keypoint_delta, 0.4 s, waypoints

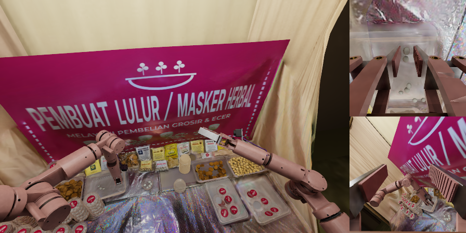R 91 379 392, -88 -13 46, 28 65 71, 68. L -278 802 451, 0 100 0, 29 0 -96, 22. Base. Camera 833, 0 63 77, 100 0 0

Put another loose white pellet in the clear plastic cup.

R500500500499498497502503504 L500504500501500495498500504 B500500500
